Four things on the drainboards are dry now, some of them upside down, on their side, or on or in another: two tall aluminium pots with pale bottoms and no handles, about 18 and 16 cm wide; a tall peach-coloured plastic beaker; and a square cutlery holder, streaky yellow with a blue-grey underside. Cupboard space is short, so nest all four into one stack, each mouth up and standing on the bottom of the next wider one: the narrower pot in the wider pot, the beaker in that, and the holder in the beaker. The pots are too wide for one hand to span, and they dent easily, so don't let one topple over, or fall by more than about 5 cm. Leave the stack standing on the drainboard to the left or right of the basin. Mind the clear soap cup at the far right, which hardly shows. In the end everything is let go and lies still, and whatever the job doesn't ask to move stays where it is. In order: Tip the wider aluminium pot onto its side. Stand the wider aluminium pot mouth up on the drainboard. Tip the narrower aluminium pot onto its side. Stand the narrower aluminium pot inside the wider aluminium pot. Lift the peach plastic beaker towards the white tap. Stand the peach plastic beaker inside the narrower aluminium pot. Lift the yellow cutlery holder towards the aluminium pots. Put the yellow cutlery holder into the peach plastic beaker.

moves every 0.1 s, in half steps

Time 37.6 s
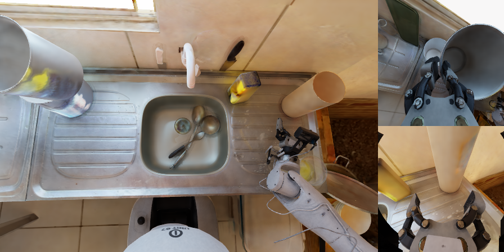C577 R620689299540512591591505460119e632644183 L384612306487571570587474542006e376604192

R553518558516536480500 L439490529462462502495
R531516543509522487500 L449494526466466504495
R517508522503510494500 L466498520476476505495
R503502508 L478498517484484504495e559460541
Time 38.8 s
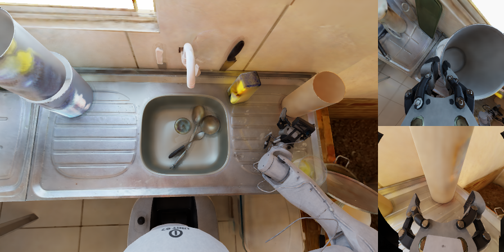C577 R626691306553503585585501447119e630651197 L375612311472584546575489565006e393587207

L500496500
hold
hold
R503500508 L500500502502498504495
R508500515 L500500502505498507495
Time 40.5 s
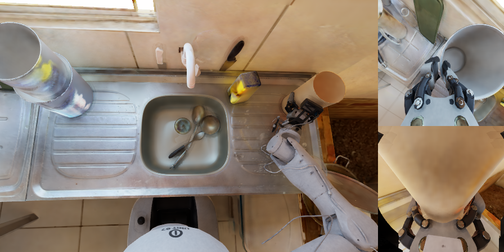C577 R636692324553503585585501447118e626652206 L373633315462577551576495565006e387593205

R500500500500500500460e499490508 L495598505
R500500500500500500460e499490508 L498604498
R498498500500500498460 L504596498
L504588498e489524507
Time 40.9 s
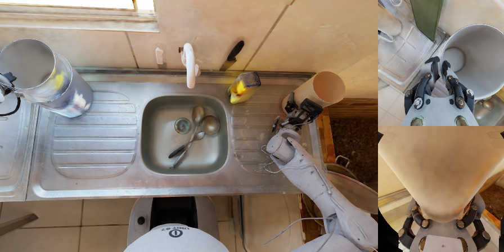C577 R636692324553503585585501447118e626651207 L373651316462578550576495565006e383599206

L504570498e495512507
L500556496
L500536496
L502526496
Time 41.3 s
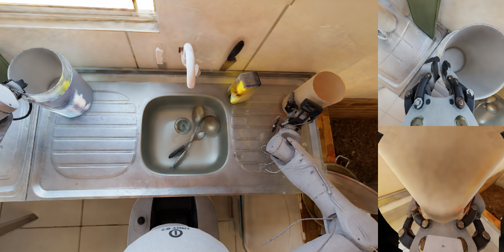C577 R636692324553503585585500447118e626651207 L373660316462578549576496565006e382601207

L502512500
L500506498e506492501
L500504498e506492501
hold
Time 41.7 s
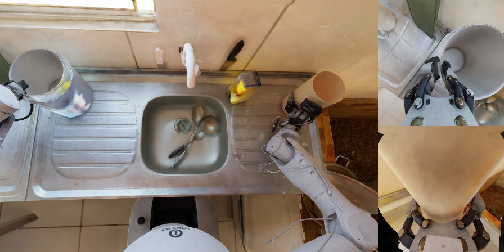C577 R636692324553503585585500447118e626651207 L373662316462578549576496565006e382601207

hold
hold
R500488500 L502500500500500500514
R500478498 L500498500500500500512
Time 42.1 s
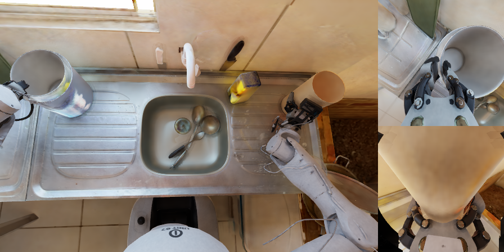C577 R636691324553503585585500447118e626651207 L373661316462578549576496565008e382601207

R493448495500496496490 L500494500498500500518
R485428492497490490490 L500492498498500500510e514478500
R456414487494480481490 L502474498500502500507e518470496
R435414481489474473490 L504456496500504502500
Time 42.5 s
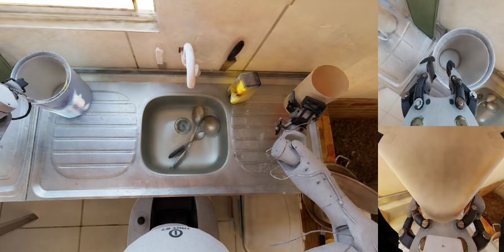C577 R628678322543503590590488458118e629646200 L374657316463578550577496564026e384597206

R408426475488470467490 L531448492501518506505
R394438470490468465490 L557446487503532510500
R379462468492468463490 L596464477504550514505
R379474466494470462490 L619480470506564515500e489488443
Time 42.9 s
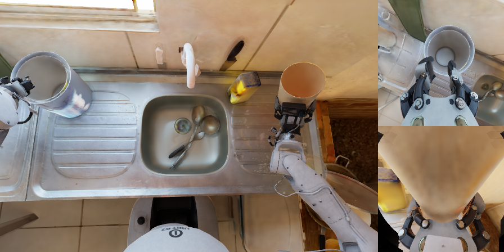C577 R608667318524502597591464478118e631644193 L385647314469574560589501545032e385593200

R375488464493472461490 L635496464506572519505
R377492462495472460490 L633496466509574523500
R372500461497474460490 L637500466511576523506
R372504461501476460490 L637500466513574523500e479520476
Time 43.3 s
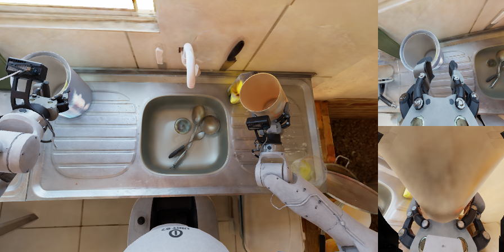C577 R579666309503501600575434498118e630643195 L416645308498565576597519486038e382592190

R371508461505476461490 L637504466513574525505e485520490
R372512461509476461490 L639502467513574525500
R369514463514480464490 L637502468513574523500
R367514465518482468490 L637506468513574525500
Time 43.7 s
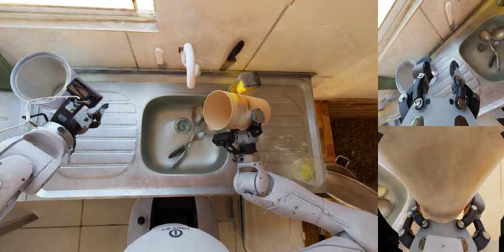C577 R553666302488492599554416500118e625644209 L446644302530558576571539442042e382593191

R362510474521484473490e444536603 L635512470513574525500
R365508484522486479490e433560597 L636514472513574525500e524486553
R380510494519490492490 L621516484513566521500e530490563
R391506499518494496490 L612516491510560515500
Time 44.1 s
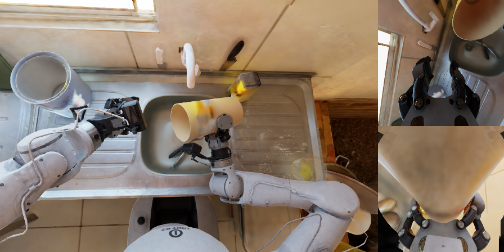C577 R527667299478479595543410490117e613652228 L473645297556557560526556421042e387590200

R420500503514496498490 L578518499505542511500
R446500504508498501490e465558512 L549516504503526508500
R479500507e489548493 L521512504500512504500
R498504502 L504508504
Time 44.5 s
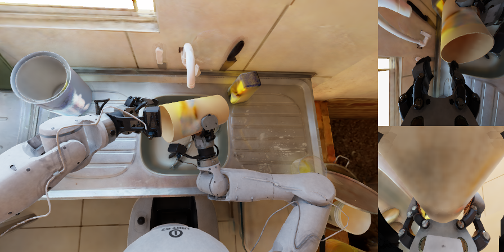C577 R517667299477474594543411486117e605660233 L483646297563558551510559420042e393588207

R502500502 L498506502
L498506500
R502498502 L498504500
R502498502 L498504500
L498504500
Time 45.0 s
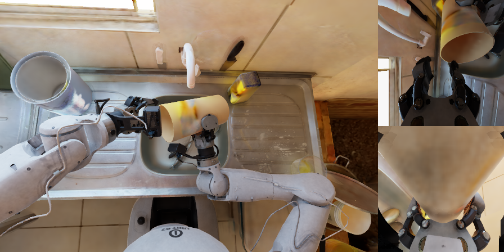C577 R517667299477474594543411486117e605661233 L482647297563559551510559420042e393588208

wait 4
L506504503
L513508507
L527514511
L540516515500502498500
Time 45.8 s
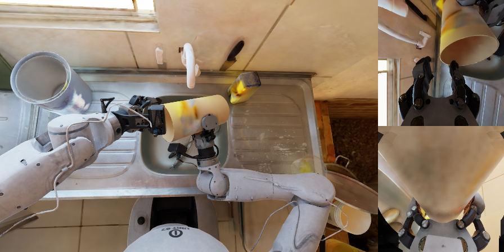C577 R517667299477474594543411486117e605661233 L486649299563559551510559420042e396587211

L542518515
L538516514
L529510509
L519506506
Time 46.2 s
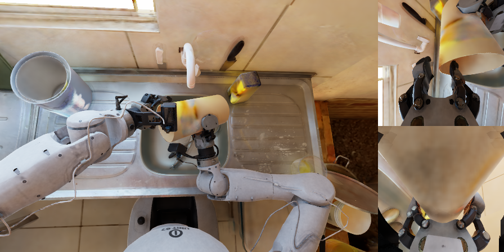C577 R517667299477474594543411486117e605661233 L492652301564559550510558419042e400587216

L508502503500502500460
L504500502500500500460
L502498500502500500472
L502498500502500500492
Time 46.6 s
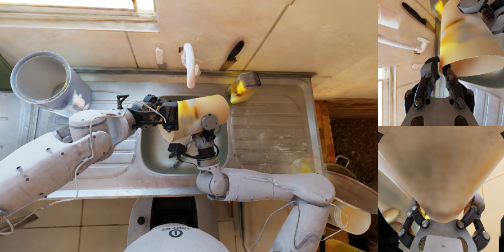C577 R517667299477474594543411486117e605661233 L493652302564559550510558419006e401587217

L502498498500502500495
L502498498500502500495
L502498500500500500495
hold
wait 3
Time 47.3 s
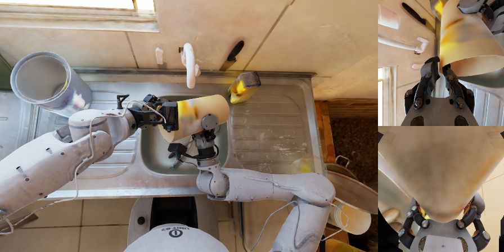C577 R517667299477474594543411486117e606661233 L493652302564559550510558419006e401587217

R500500500500500500514
hold
R504504485e511528477
R507508471e518538466
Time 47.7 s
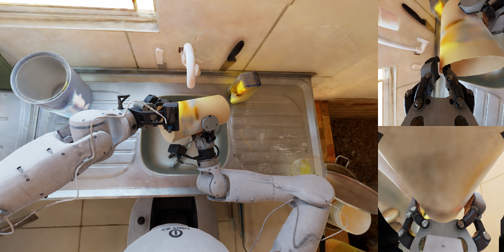C577 R518667297477473594543411485120e607663230 L493652302564559550509558419006e401587217

R518520448
R524524431498498500500
R539534441494490501500e554508429 L484486502505504505495
R553538457490486503500e569488415 L472474503509508511495
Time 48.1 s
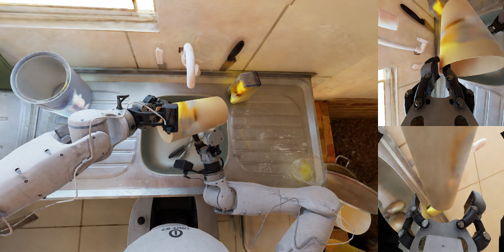C577 R521670287473474593544411487120e613667222 L492652301563560549507559419006e401586216

R577536501485486506500 L445444513521516522495
R580532533479482507500 L423426515526524531495
R590520564475488509495 L404406521531528543495
R592516578471492513495 L396398522532532551495
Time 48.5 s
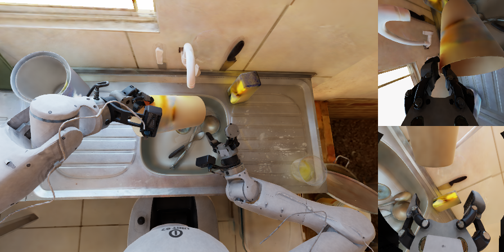C577 R538679293462490592551415512118e626655206 L476638303555568548471570434006e398584208

R593512586466496520494 L394392525531532557495
R597510589461500527500 L394392525527530561495
R594506581460508539500 L396396524522530564495
R595504573457516547500 L394396525518528566495
